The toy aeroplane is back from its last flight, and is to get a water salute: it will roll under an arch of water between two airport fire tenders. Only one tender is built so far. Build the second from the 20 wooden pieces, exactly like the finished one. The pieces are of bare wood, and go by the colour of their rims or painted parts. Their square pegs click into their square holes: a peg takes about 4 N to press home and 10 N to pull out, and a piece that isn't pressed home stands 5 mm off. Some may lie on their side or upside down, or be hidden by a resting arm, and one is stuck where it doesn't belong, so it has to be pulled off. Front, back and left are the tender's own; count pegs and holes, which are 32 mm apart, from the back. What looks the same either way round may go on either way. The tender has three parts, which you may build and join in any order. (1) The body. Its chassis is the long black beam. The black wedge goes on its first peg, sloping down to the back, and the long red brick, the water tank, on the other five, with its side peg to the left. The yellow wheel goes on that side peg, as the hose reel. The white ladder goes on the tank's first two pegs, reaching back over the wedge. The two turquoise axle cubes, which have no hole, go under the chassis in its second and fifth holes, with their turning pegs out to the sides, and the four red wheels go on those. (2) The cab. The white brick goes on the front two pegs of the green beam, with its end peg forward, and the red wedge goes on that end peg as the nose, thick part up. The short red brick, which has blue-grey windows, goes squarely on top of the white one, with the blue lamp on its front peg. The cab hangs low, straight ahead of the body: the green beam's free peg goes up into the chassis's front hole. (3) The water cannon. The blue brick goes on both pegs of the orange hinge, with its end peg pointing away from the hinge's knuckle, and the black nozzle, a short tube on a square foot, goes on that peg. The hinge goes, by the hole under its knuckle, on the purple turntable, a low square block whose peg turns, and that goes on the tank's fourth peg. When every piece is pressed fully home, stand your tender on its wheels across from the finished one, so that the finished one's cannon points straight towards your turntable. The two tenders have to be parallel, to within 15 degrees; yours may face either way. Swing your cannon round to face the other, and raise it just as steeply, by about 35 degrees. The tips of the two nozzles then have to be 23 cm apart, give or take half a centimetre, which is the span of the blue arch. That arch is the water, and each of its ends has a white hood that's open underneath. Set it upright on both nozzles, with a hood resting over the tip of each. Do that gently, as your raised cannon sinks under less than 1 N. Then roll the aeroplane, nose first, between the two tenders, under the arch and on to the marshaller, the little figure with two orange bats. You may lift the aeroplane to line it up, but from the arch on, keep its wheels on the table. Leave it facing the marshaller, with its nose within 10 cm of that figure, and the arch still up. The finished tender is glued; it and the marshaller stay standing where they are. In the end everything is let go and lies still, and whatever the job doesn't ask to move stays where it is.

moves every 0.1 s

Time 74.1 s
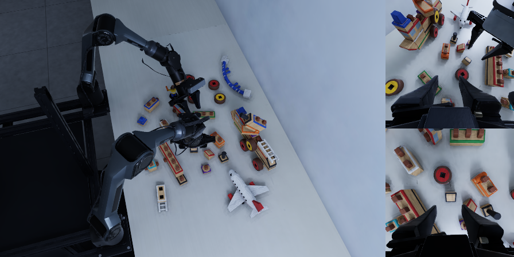C556 R503765410499597523600500504057 L506754445541578452429494430047

R504514511502500499492
R502507508
R500504507
R500503506
R500503505
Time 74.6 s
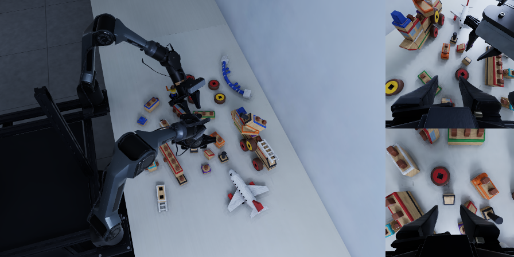C556 R504768412500597524600499504050 L506754445541578452429494430047

R500503505
R500503505
R500502504
R500501503
R499500502
hold
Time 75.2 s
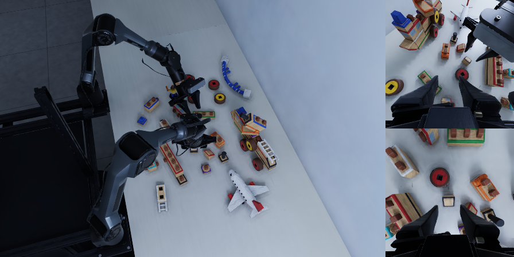C556 R504768413500597525600499503050 L506754445541578452429494430047

hold
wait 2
R499508504
R499515508501499501500
R499520509
R500521508
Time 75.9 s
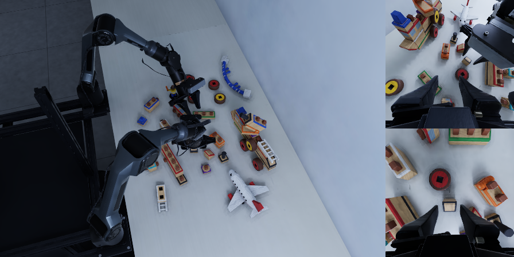C556 R504772414499597525600500504050 L506754445541578452429494430047

R500516505
R501510504
R501505502
R500502501
hold
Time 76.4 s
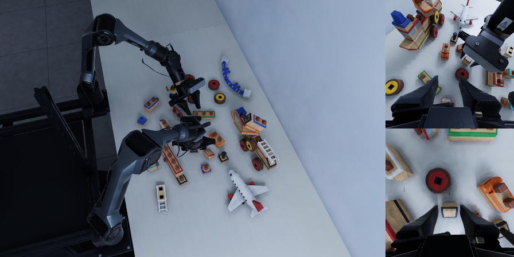C556 R504777416499597526600500504050 L506754445541578452429494430047

hold
R500500500500500500469
R500500500500501500469
R500500500500501500482
R500500500500501500489
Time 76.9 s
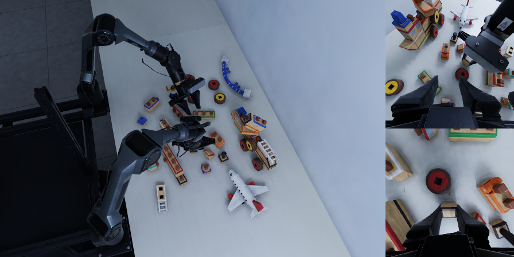C556 R504777416499597526600500504031 L506754445541578452429494430047

R500500499500500500489
R500500499500500500489
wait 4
R500497499
R500493500
R500485500
R500478499
R500467491500494497490 L495505491504500500500
R498461482499488495490 L489509483508500501500
R498460472499483493490 L476499467514505496500
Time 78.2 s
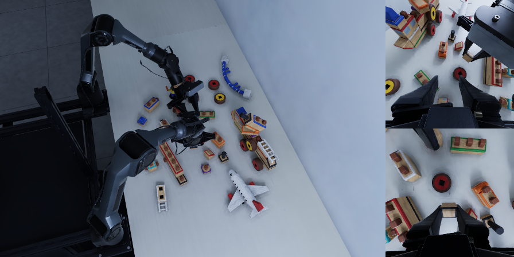C556 R503769416501596528600497507031 L504755443539580454429495430047

R498464462497481493490 L466486455518511491500
R498472455496481494490 L460467450517516483500
R497477451496482495490 L458456450515518478500
R495487448495483497490 L459449452509516474500
R493494446495484499490 L461446453504514471500
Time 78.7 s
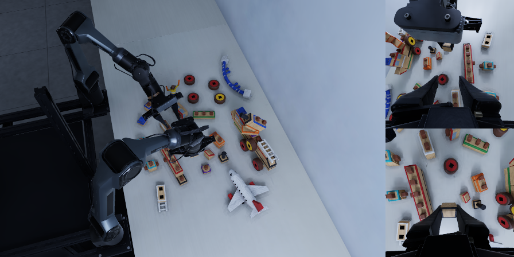C556 R503756398502596527594489533031 L484740420549578461417529452047

R489505449496486502490 L473459450495507474500
R485512453496487504490 L484472447487501477500
R482518463498489506490 L499501448481494487500
R480520471499491507490 L508523450478490494500
R482520481500493507490 L508545454478489501500
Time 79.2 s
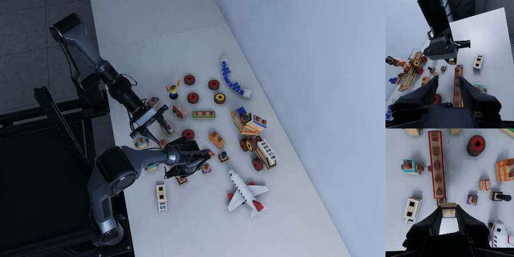C556 R497763382492597522588497547031 L479738400565558452426537444047

R484519488500495506490 L502558457479491505500
R489516496500497503490 L490559460479494506500
R492515500 L482556462479497506500
R495512501 L473539464481502504500
R496509502 L469524466483505503500
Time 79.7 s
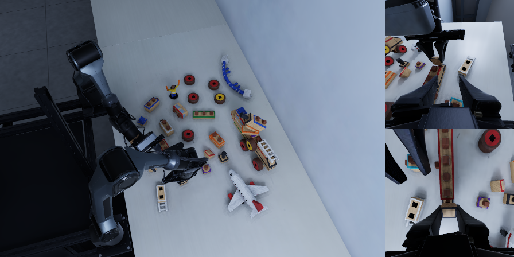C556 R494767380489597522587499549031 L474761387564553444428517433047

R496506501 L473508473486506502500
R496504500 L478500479489505501500
R496503500 L487498488493503500500
R496503500 L494499493496502499500
R497503499 L498500496
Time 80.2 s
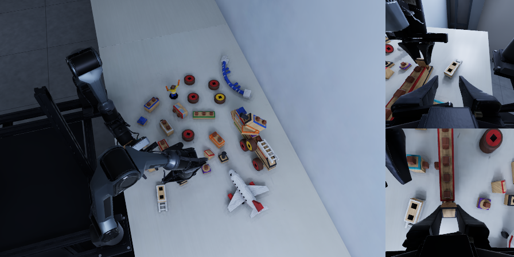C556 R494768380489597522587499549031 L467762380560547435424506435047

R497502499 L498501497
R498501499 L499501497
L499501497
L499500498
L499500498
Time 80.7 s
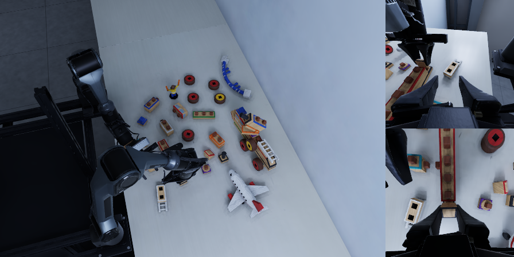C556 R494769380488597522587499549031 L467763380560546434424506435047

hold
hold
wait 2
R499502502
R497504503500500501490
R496504503
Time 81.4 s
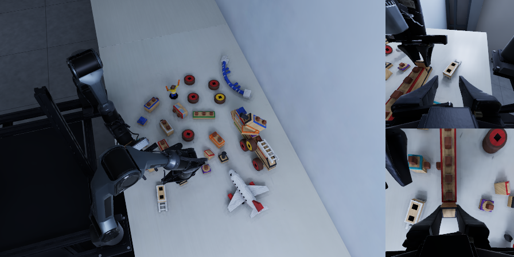C556 R493770381487597522587500550031 L466763379560545434424506435047

R497503503
R499502502
R499501502
R499502501
R499504501
R499503501
R499503501
R499503501
R499503501
R499503501
R499503501
R499503501
R499503501
R500503501
R499503501
R499503501
R499503501
R499503501
R499503501
R500503501
R500503501
R499503501
R499503501
R500503501
R499503501
R499503501
R500500501
R499496501
R500496501
R500495501
R501495502501499499490
R502496502
R502496502
R502497502
R501498502
R501500502
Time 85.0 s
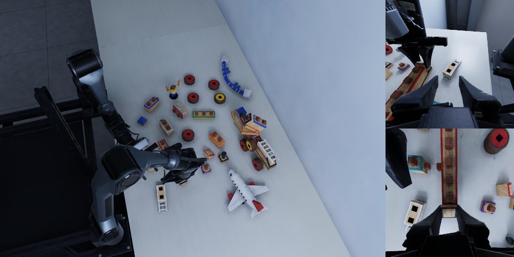C556 R492770381487597522587501550031 L466763379560545434424506435047

R501501502
hold
R500502501
R500504501
R500503501
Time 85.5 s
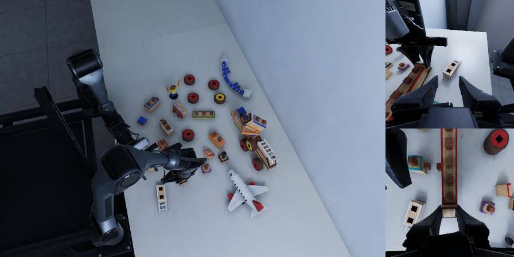C556 R492770381487597522586500551031 L466763379560545434424506435047

R500503501
R500503501
R500503501
R500503501
R500503501
R500503501
R500503501
R500503501
R500503501
R500503501
R500503501
R500503501
R500503500
hold
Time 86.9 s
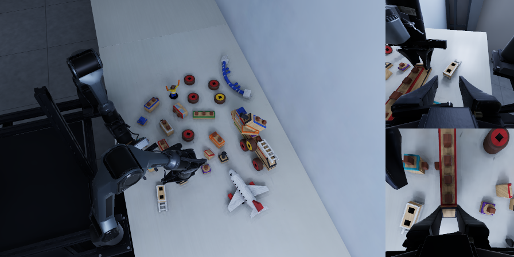C556 R493772382488597523587499550031 L466763379560545434424506435047

R500498499
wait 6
R498504499
R497510498498499501490
R495512495497499502490
R493515492497500503490
R493516492496500503490
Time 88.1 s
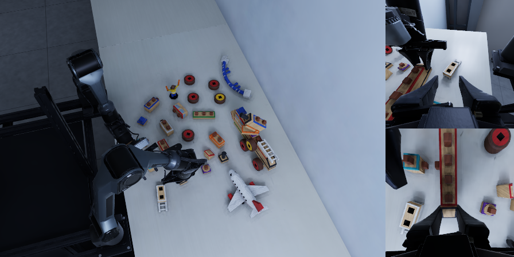C556 R493772382488597523586499550031 L466763379560545434424506435047

R492516491496499503490
R492515491496499503490
R493512492497499503490
R493512492497500503490
R492512492497499503490
R492512492497499503490
R492513492496499503490
R495507495498499502490
R497502499499500501490
R499499501499501500490
R501496502500501500490
R501497501
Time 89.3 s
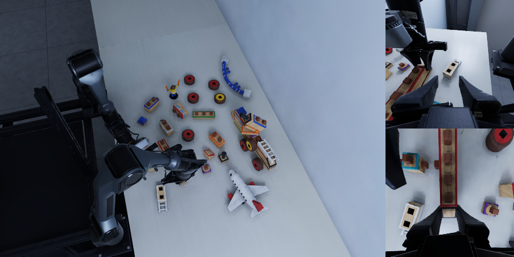C556 R492773382487597522587500550031 L466763379560545434424506435047

R500497501
R501497501
R502498501
R502498501
R502497502
R502498501
R502498501
R501498501
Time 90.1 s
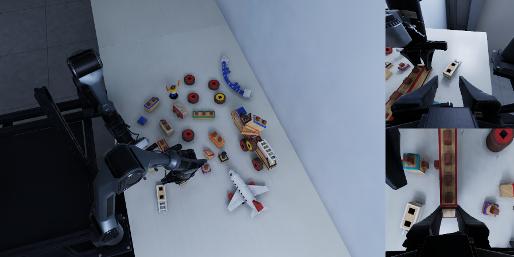C556 R492773382487597522587501550031 L466763379560545434424506435047

R501499501
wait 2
R500501500 L509494509500497501500
R500502499499500500490 L517488518500494502500
R500502499499500500516 L529477535500489503500
R500502499499500500516 L538469551500484504500
